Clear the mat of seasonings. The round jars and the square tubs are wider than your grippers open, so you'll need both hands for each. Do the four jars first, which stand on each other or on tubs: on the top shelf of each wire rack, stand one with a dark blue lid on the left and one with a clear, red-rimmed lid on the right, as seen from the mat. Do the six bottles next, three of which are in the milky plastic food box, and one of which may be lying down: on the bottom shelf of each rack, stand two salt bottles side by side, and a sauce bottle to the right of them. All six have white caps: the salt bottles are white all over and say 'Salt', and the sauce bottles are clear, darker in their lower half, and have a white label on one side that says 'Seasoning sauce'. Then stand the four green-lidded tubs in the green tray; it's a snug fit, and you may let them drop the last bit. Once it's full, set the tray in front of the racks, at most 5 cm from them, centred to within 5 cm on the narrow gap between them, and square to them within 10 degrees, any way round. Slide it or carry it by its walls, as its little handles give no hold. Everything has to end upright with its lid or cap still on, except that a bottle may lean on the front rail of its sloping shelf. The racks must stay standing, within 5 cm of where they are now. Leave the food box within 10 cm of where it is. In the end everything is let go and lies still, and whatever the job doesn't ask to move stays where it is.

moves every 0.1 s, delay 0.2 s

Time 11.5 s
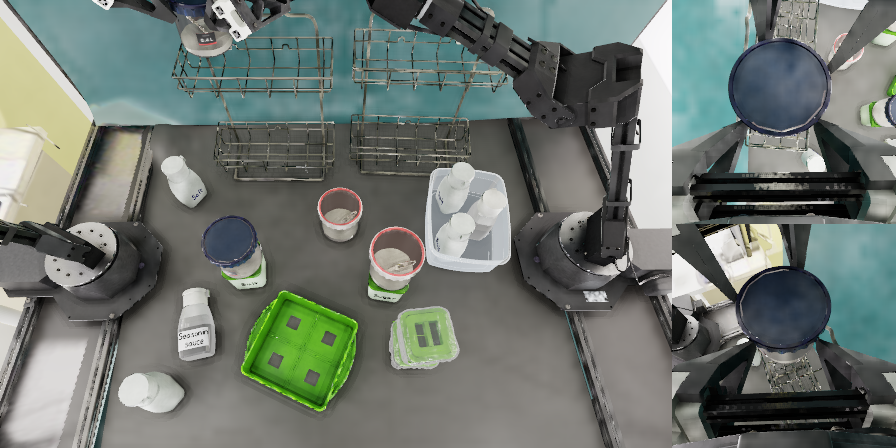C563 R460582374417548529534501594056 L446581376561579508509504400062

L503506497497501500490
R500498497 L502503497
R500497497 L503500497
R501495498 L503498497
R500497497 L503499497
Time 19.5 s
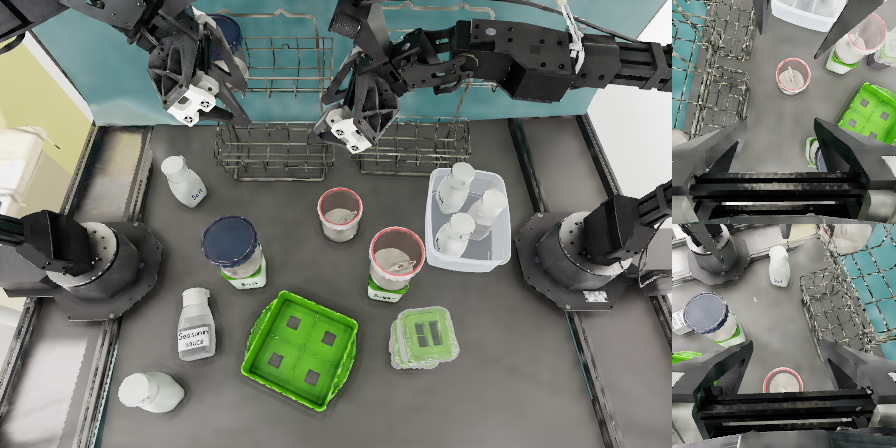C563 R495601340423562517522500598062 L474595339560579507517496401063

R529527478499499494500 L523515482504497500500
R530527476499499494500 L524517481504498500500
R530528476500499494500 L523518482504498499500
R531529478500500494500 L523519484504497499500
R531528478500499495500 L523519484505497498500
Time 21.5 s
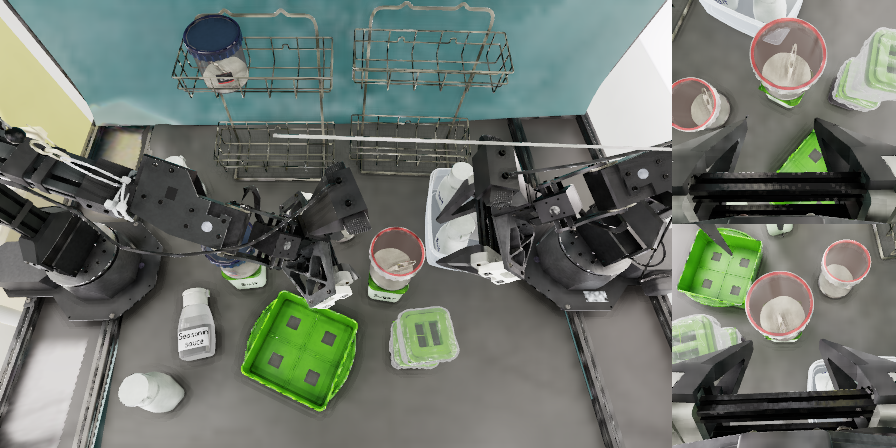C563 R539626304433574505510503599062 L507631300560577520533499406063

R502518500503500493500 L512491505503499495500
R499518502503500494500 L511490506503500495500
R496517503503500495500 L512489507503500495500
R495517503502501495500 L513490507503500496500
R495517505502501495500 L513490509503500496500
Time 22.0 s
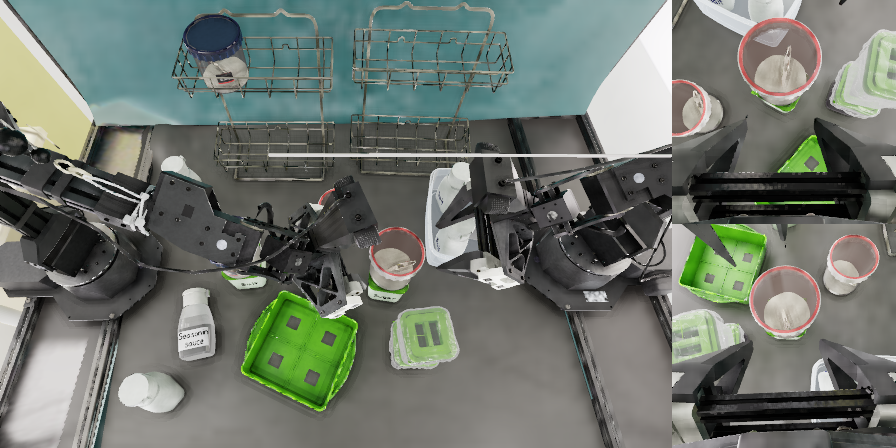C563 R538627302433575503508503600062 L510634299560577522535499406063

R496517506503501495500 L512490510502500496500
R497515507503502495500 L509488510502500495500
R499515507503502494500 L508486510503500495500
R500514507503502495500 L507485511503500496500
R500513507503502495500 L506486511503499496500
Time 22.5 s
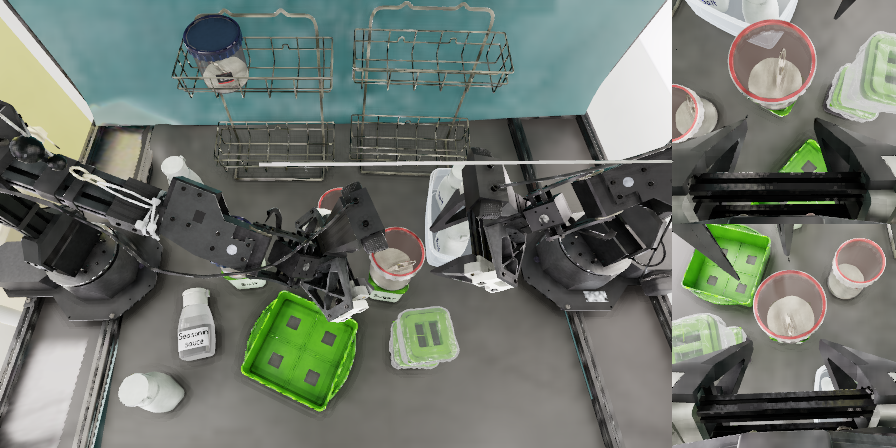C563 R537628301433574502507503600062 L512635298561576521534499406063

R501513507503502495500 L506486511503499496500
R501514507503502494500 L506486511503499496500
R501511505502502496500 L505488509502499497500
R501507504501501497500 L503490508
R501504502 L502493505
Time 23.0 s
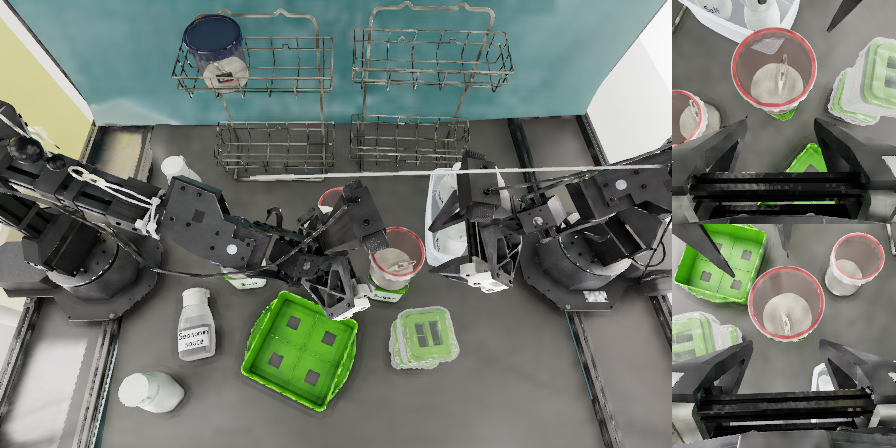C563 R536631303436576505508501600062 L513634299562575522534500406063

R500502501 L500495502
L500496501
L500497500
hold
hold
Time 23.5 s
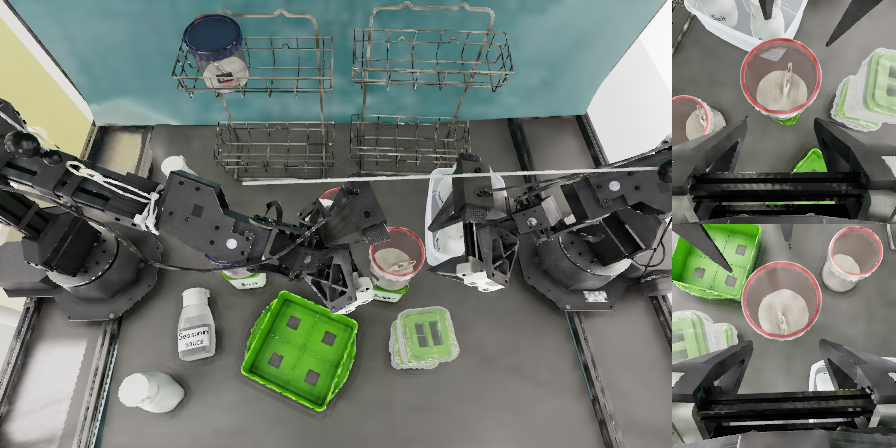C563 R537632303437578505509500600062 L513632300563574523534501406063

hold
R500512501 L500515502500500502500
R500526502501501498500 L501530503501500503500
R500523502 L500531503501500503500
R497518501 L501531503501500504500
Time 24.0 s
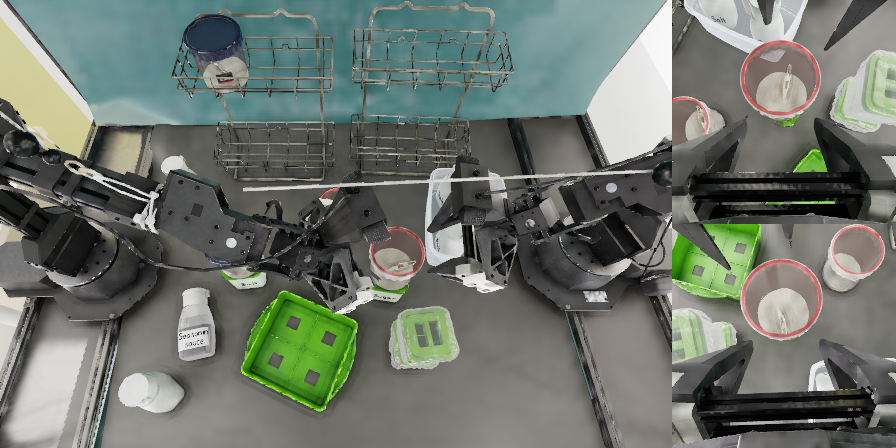C563 R537635304438578506509500600062 L514633301564573523534500406063

R494517500 L503530504501500503500
R490510500 L506523504
R488502499499500502500 L508514503500500502500
R489495498498500503500 L507509502
R490492498498500503500 L506504501499500500500
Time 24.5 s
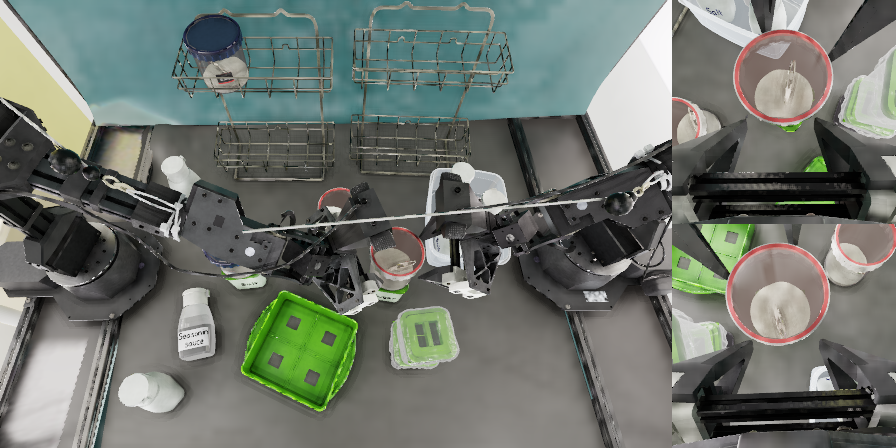C563 R535642304439579507509499600062 L516640302563574524535501406063

R492492498499500503500 L504505501
R493492497 L503505501
R494492497 L502506501
R495493497 L501507501
R496494498499500502495 L500507500500500501495
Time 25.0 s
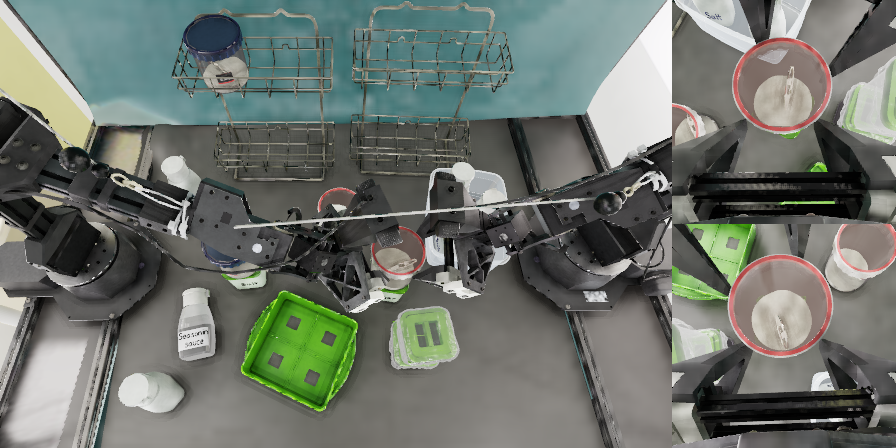C563 R532641304438578506509499600062 L518640303564574523535500406063

R497495498499500502495 L500507500500500501495
R497494497499500502492 L500506500500500501492
R498494498499500502494 L499506500500500501494
R497491499499500502495 L500499500500500500495
R497488498499500503495 L500493500
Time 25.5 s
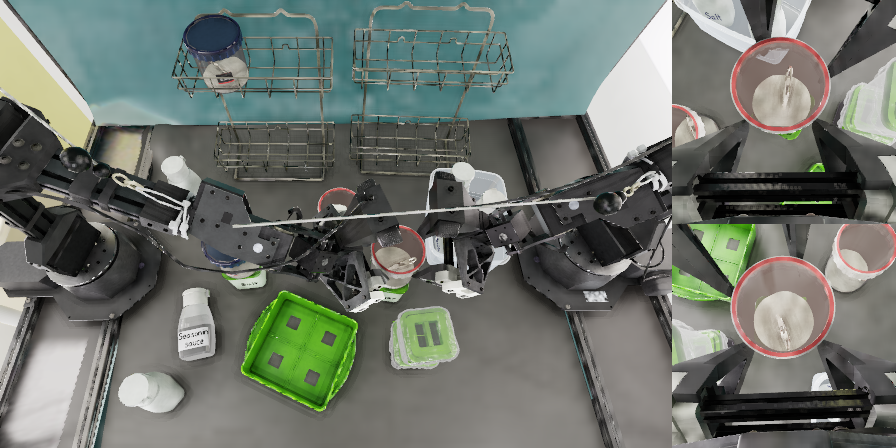C563 R533641304438578506509499600058 L518640303563574523535500406057

R496482498499500503505 L500486499
R496478498499499503500 L500481499500500499500
R497474498499499503500 L500476498
R496471497499499503500 L500474498
R496469497500499503500 L499471498
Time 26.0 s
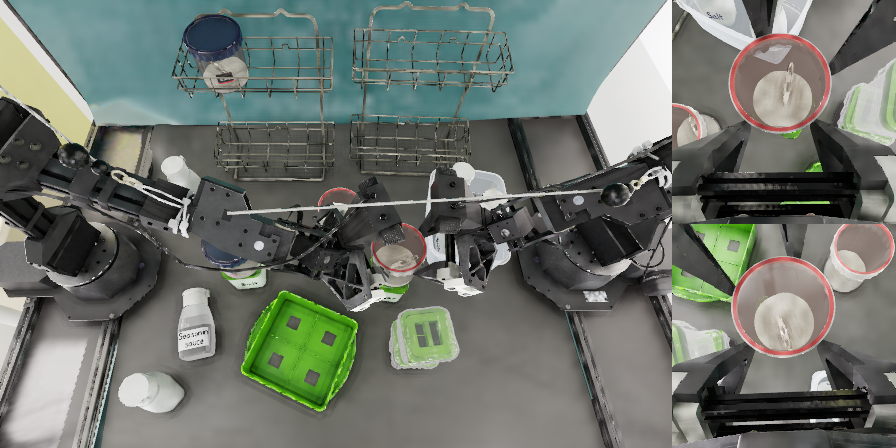C563 R533639304439579506510500600058 L518638303562574524535500406055

R496468497500499503500 L499470498
R497475497499499504500 L499477497
R496483497499499504500 L500484497
R496488496499499503500 L500490497
R496489496499499503500 L500491497
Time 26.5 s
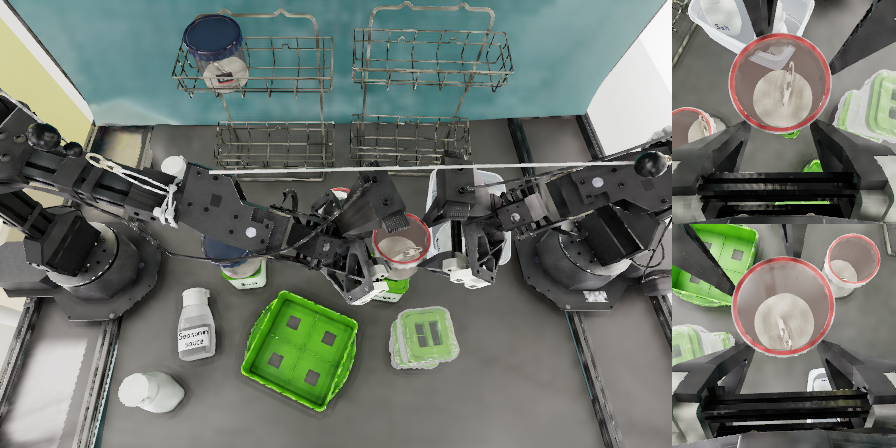C563 R533631304439579506510499600058 L518631303562574524536500407055

R496489497499499503500 L500491498
R496490497499499503500 L500491497
R497491497500499503500 L500492497
R497493498 L501495498
R498495498 L501496498
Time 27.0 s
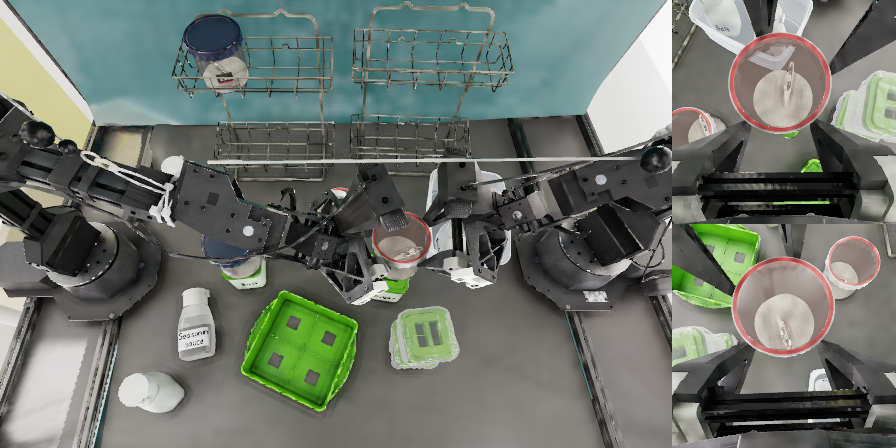C563 R532630304438578506510500600058 L518630303563574524536500407055

R498496498 L501496500
R498495498 L501496499
R498496498 L501496499
R498497498 L501497499
R498496498 L501497499
R498496498 L501497499
R498497498 L501497499
R498497499 L501497499
R498497499 L501498499
R498496498 L501498499
R498497498 L501497499
R498496498 L501497499
R498497498 L501497499
R498497498 L502497499
R498496498 L501497499
R500491505 L503490505501501498500
R502486511501500500500 L505484512502501497500
R504478520 L508476523503500496500
R506474528 L510471529503499494500
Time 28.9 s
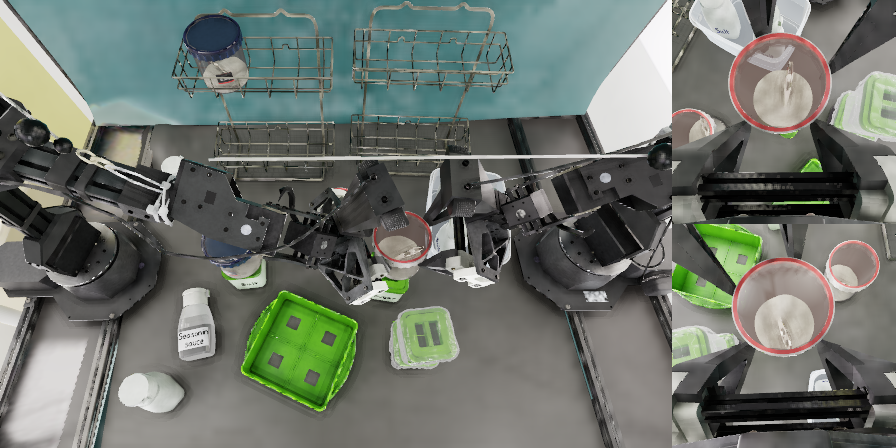C563 R533628304437578505508500600058 L518628303564573524535500406055

R508472531501501500500 L511467533503499493500
R508470532 L511466534503499493500
R509469532500502499500 L512464534502500492500
R509470532 L512464534502500491500
R509469531 L512463534502500491500
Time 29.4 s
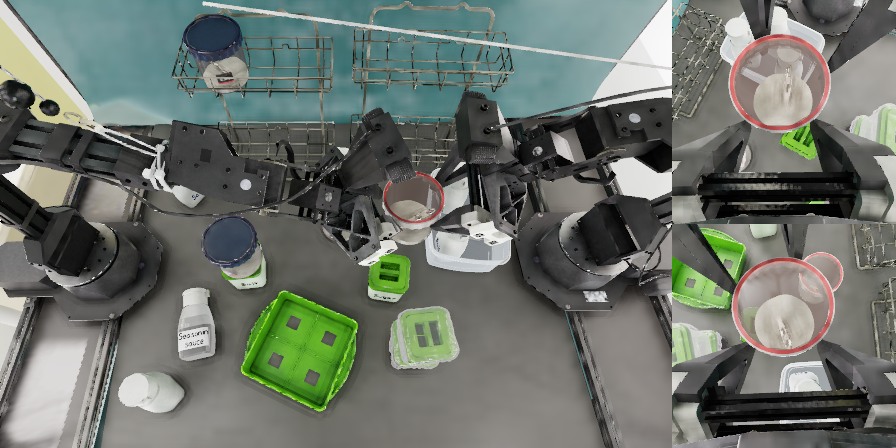C563 R537615317438578507507497600058 L522616316569567527534503406055

R509470531498501499500 L513463532501500491500
R508471530497501498500 L514468531501500492500
R507474528497501498500 L515472530501500492500
R504484519497501498500 L512484519500500495500
R505485519497500498500 L513484519500500495500
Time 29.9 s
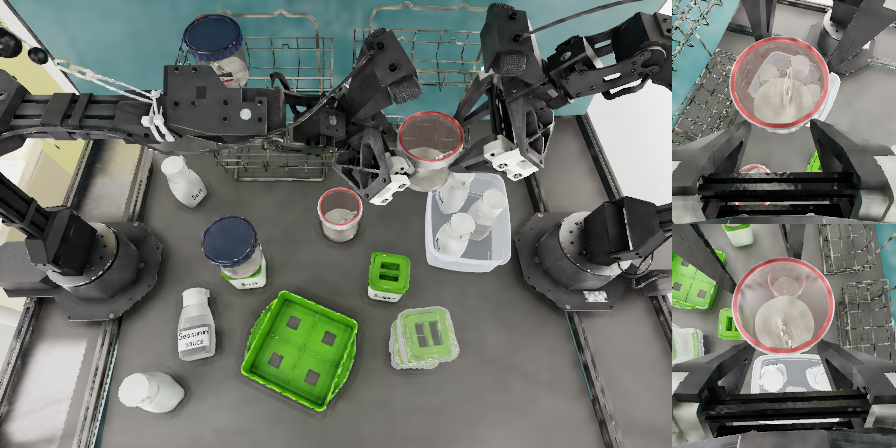C563 R541602330439578508508495600058 L526603329575559529534503406055

R506481522496499498500 L514481524501501494500
R508478528496499499500 L516476530501501493500
R508477530496499499500 L517477530501501493500
R509481529496499499500 L518479529501501494500
R509483528496499499500 L518481530500501494500
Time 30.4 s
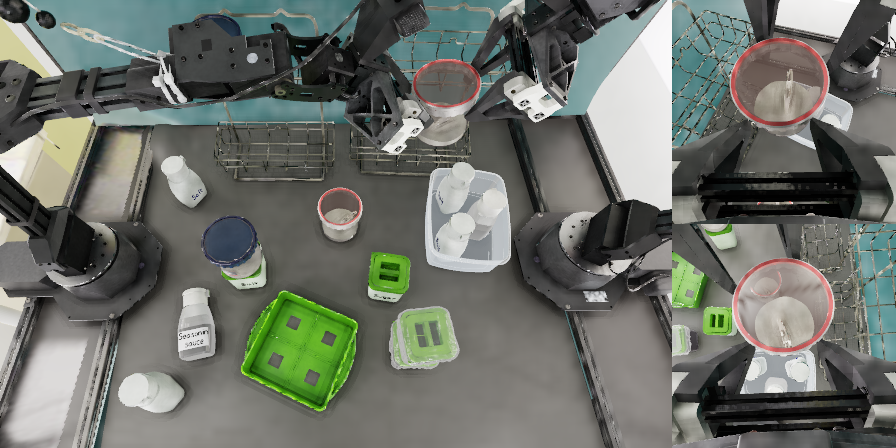C563 R546591343440579509508495600058 L531593342580552531535503406055

R504491517496499500500 L514489519499501496500
R504493517495498500500 L515490519499501497500
R506493521495497500500 L517489522499501496500
R509494527495497500500 L520490527500501496500
R509495527496497500500 L520492528499501496500
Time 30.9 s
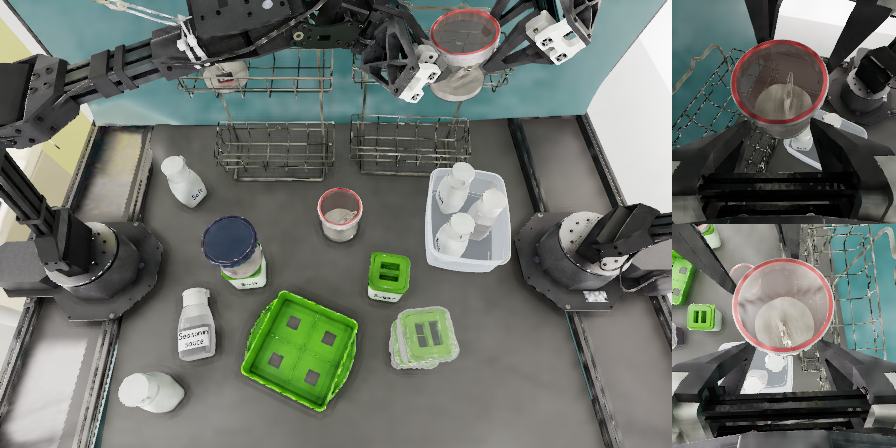C563 R551583356441580510509494599057 L536585355583546532534503406055

R509498526496497501500 L519493526499501497500
R507500522496498501500 L518494522499501497500
R503502514495498501500 L514496514499501497500
R502504510495498501500 L511497510
R501505507495497502500 L510497508
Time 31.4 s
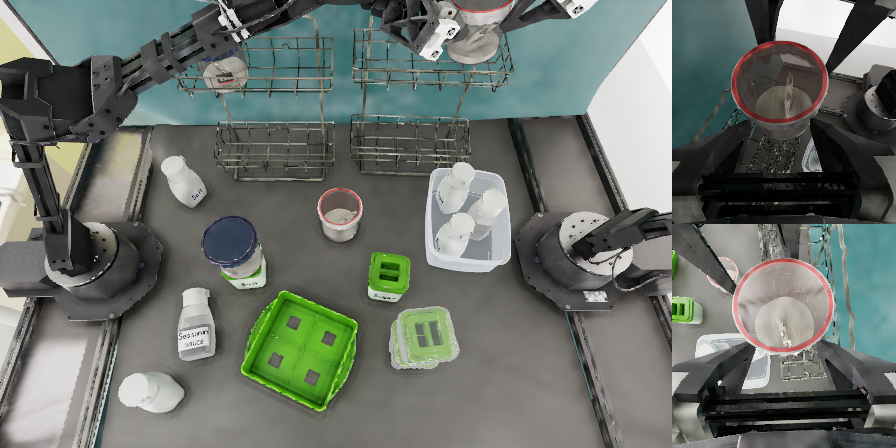C563 R558580370442581511509494599057 L543582369584543533535504406055

R500506506496497502500 L509498506
R499506504496497501500 L507497504
R497507502496497501500 L505499503
R496509501496497501500 L504500501
R495511500496497501500 L503502501
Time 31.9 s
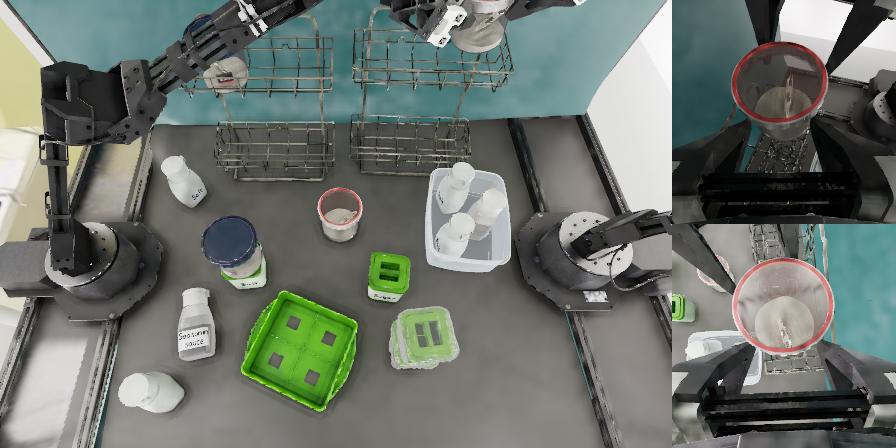C563 R561580376442581511510494599057 L546582375584542533535504406055

R495511501496498502500 L503502500
R496513501496498501500 L503503501
R496512498495498501500 L503503499
R496511497495498501500 L503502497
R496510496495498501500 L502502496
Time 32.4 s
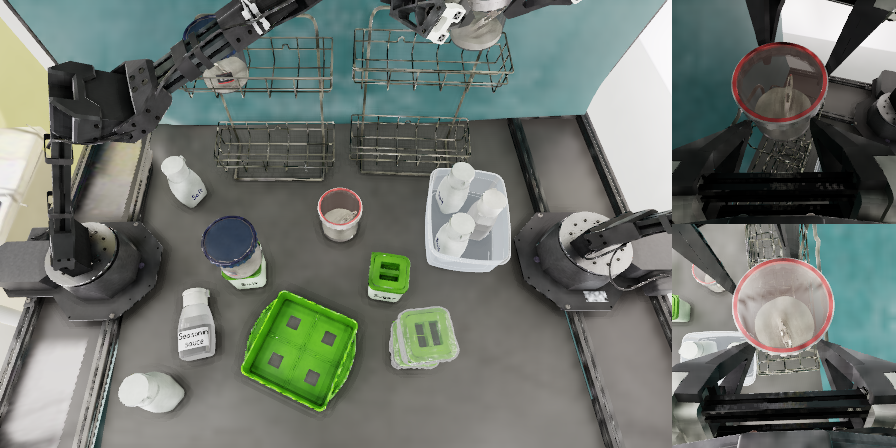C563 R561581378441580511510493599057 L546583377585542533535504406055

R495510495495498501500 L502501496
R495511495495498500500 L502502495
R495510495495498500500 L502501496
R495508495496498501500 L502500496
R495504495497498501500 L501498496
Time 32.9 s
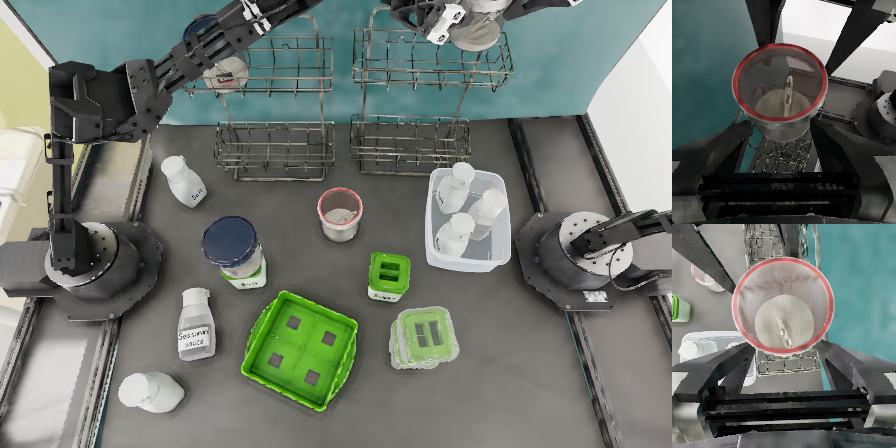C563 R561582379441580510510494599057 L546584378585542533534503406055

R495502495498498501500 L502498495
R495500495 L501498497
R495500495 L501498497
R495500495 L501498496
R495500495 L501498496
R495500495 L501497496
R496500496 L501498496
R495500496 L501499497
R495500496 L502499496
R495500496 L501498497
R495500496 L501498496
R495509498497498501500 L500502498
R495518500496498500500 L499507500499500499500
R495519498497498501500 L498508499
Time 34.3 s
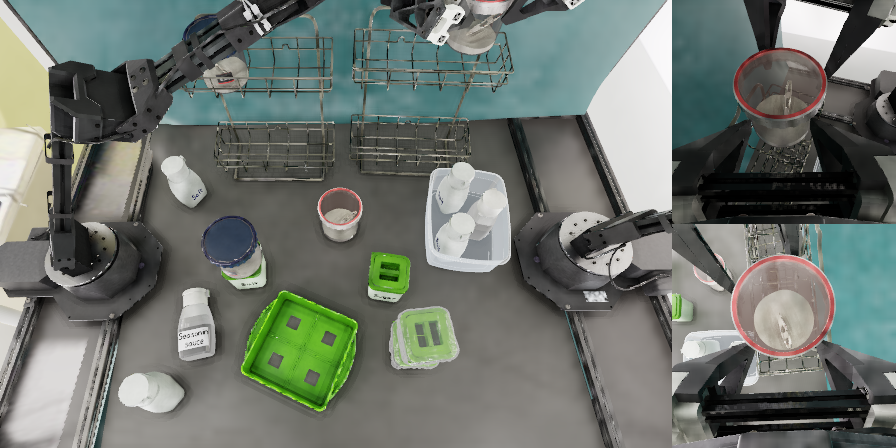C563 R561585379442581508510497599057 L547585378585542532534502406055

R494515496498498502500 L498507498
R495514495 L498507498
R495514495 L498507498
R495513495 L499508497
R495512494 L499507496
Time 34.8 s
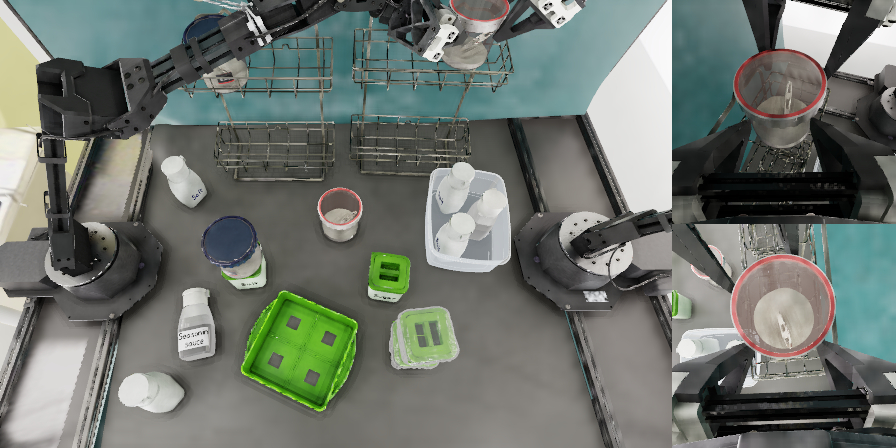C563 R561592380442581506510500600057 L546592379584543532535501406055

R495506494 L499502496
R495504494501498502500 L499501497
R495503495 L500501497
R495503495 L499501497
R495501495 L499499496
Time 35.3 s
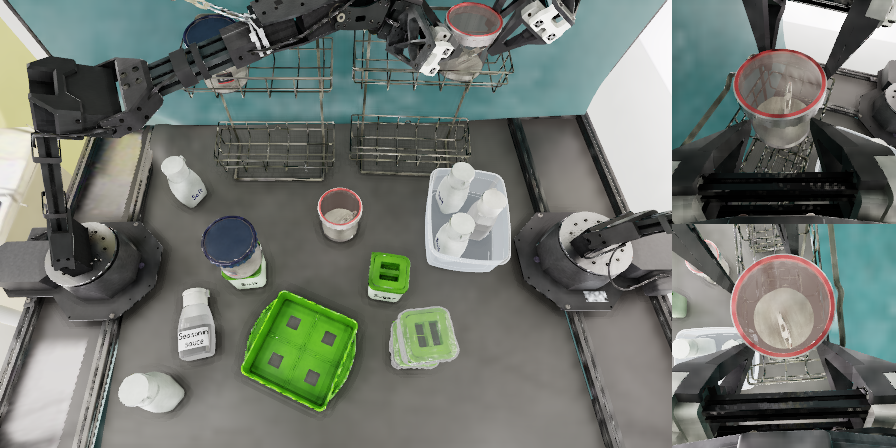C563 R561598380442581506510500600057 L547598379585542532535501406055

R495500494 L500499497
R495501495 L500501497
R495504495501498501500 L500503497
R496504495 L501505496
R496503495 L500503497
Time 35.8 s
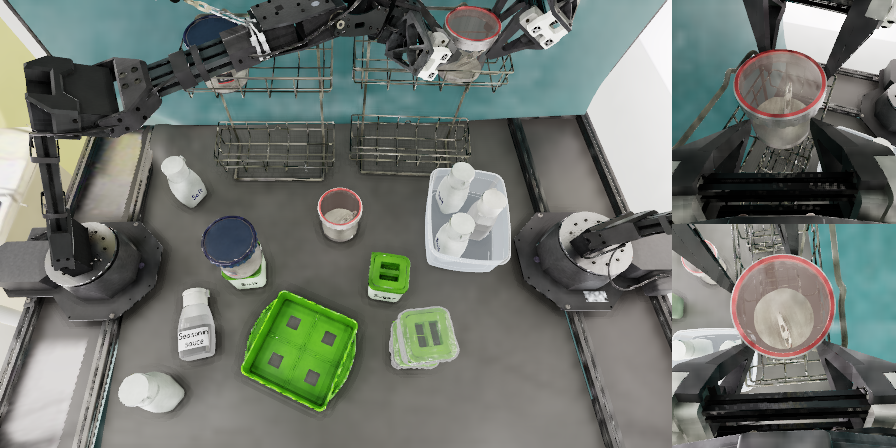C563 R561599380441580508510498599057 L547599379585541532535502406055

R495504495 L500503496
R496503495 L500503497
R495503495 L500503496
R495503495 L500503496
R495503495 L500503496
R495503495 L500503497
R495503495 L500504496
R495503495 L500503497
R496503495 L501503496
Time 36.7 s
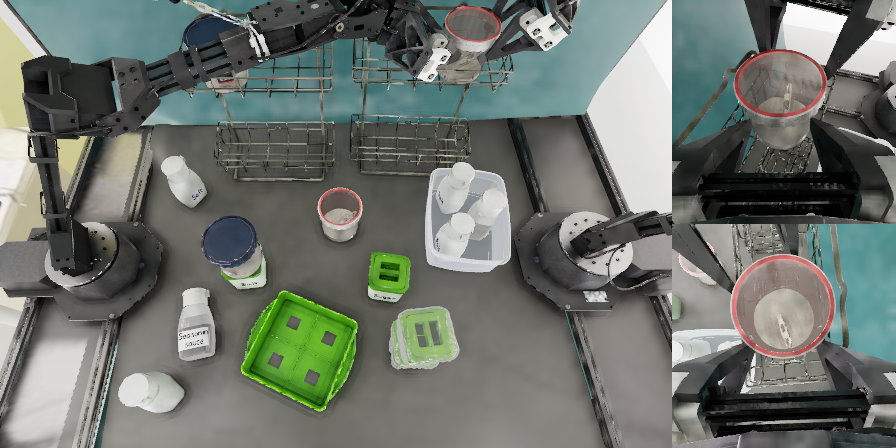C563 R561599380441580508510497599057 L546599379586540532535502406055

R496503495 L500503497
R496503496 L500502497
R496503496 L501503498
R496503496 L501502497
R497503496 L501502497
R497502496 L501503498
R497502496 L502502498
R497502496 L501502498
R497502496 L501502499
R497503496 L501502499
R497503496
R497502496 L501502499
R497503496 L502502498
R497502497
R497503496
R497503497
R497503496
R497503496 L501501499
R497503496
R500505496497499499514 L497499499500500500509
R503506495497500499506 L492498499500500500509
R508504496497500499505 L488496499499499500505
R515499500 L483489503
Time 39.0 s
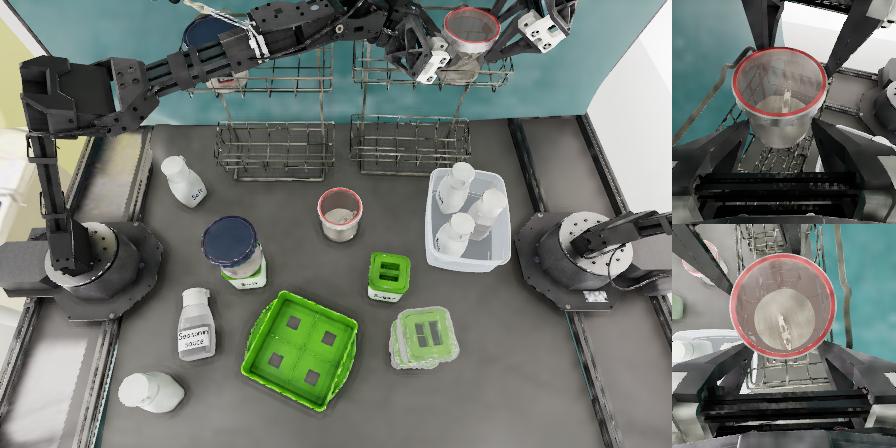C563 R560601378441580505508500600062 L547602376585543531534501406062

R517486503 L481469507502498496500
R517473506502503500500 L482453511503497495500
R515463504504503500500 L481447510503498496500
R514461501504503500500 L481447508502498496500
R507471487502504499500 L477456499501500497500
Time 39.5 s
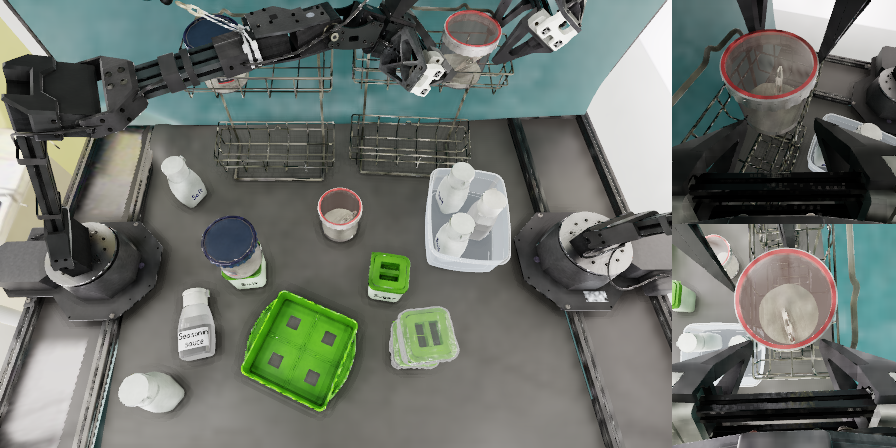C563 R563596377441581502505502600062 L544600373584546529532501405063

R502480476501505498500 L474466490500503499500
R495489468502506498500 L470477483499505502500
R491495464502506498500 L468485481499506503500
R493500469502507498500 L470486484499505503500
R494510475501509498500 L469490484499505503500
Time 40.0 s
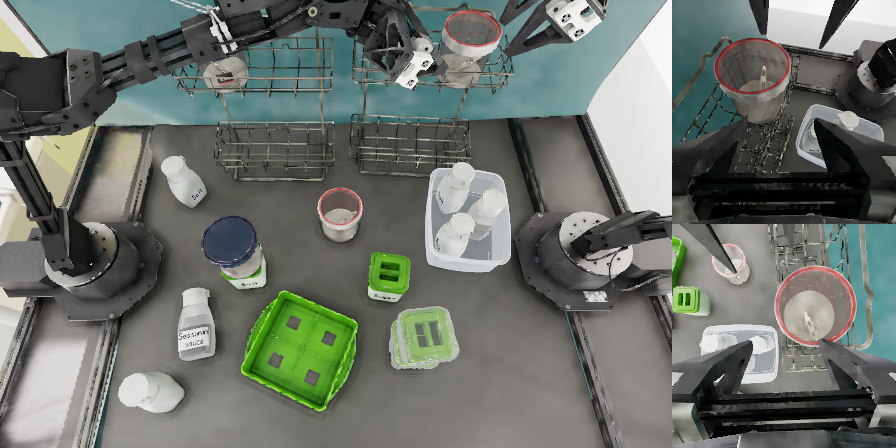C563 R561589365442581504510502600062 L537594364584550521524500403063

R493519479501512498500 L468495482499506503500
R494521483502512498500 L470497484499505503500
R492525486502511498500 L472501486500505502500
R490528490502512498500 L472506486500505503500
R489530492502511498500 L473509486500505503500
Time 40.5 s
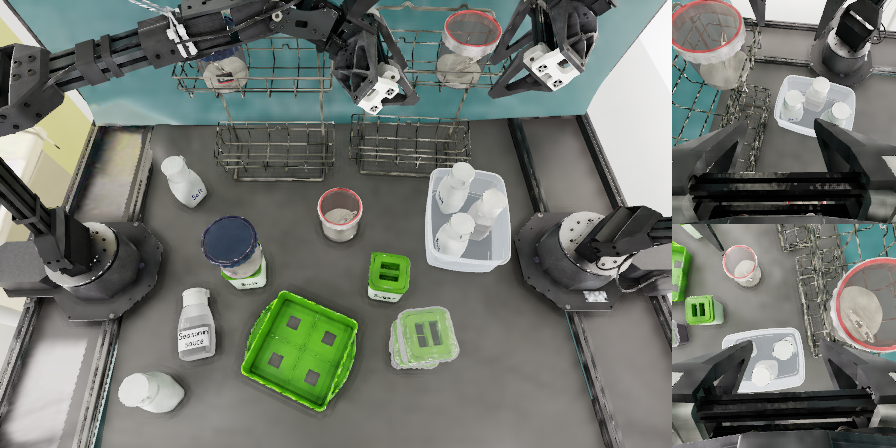C563 R556596353445583510521502598062 L528596352582557511513500401063

R486530493503509498500 L476513489500504502500
R485530494503508498500 L478519492500503502500
R483530495503508499500 L480522493500503502500
R482529495503507499500 L481523496500502501500
R482528496503506499500 L481526499500502500500
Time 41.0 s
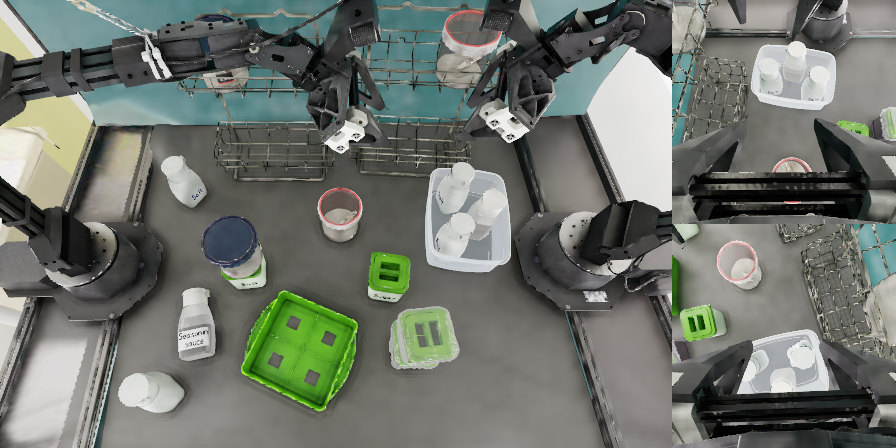C563 R549610346449585516533502594062 L519607342577563501502499400063

R483526496503505499500 L483527501500501500500
R482525497504505500500 L481526504500501500500
R481524497504505500500 L479527508500500500500
R482522498503504500500 L479525510499500500500
R482522498503504500500 L477525512499499500500
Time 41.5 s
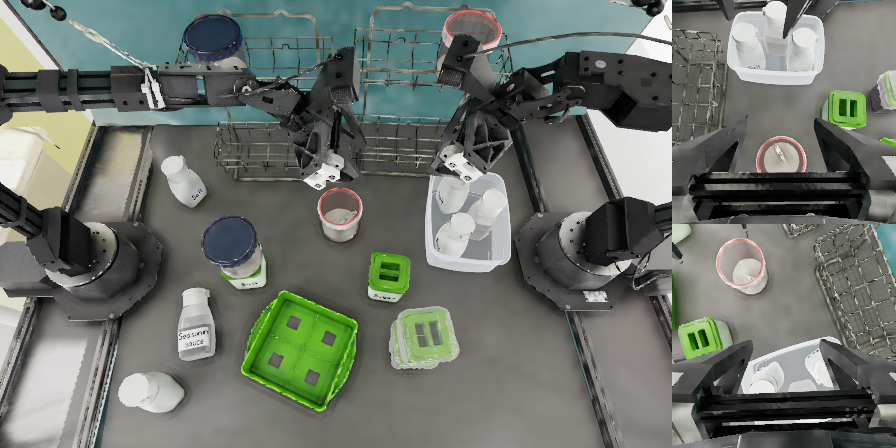C563 R540623340452585520540501592062 L512622336574567495494499400063

R481523499503505500500 L475525515500499500500
R484519500503503501500 L477521516
R483519499503503501500 L476520517499498500500
R481521499503504501500 L473523517499499500500
R485516500503502500500 L478517517
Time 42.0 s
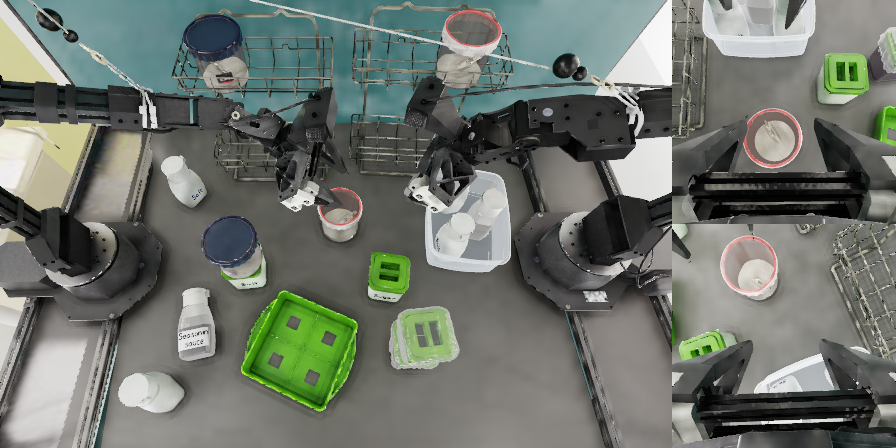C563 R532635335453585523545501589062 L502636333572569489486499401063

R481514499503502501500 L478516517499497500500
R476514500503503503500 L474519516500498500500
R473514497503503504500 L473521518500499500500
R474511497503502504500 L476517520
R479505500503501503500 L482510518499496499500
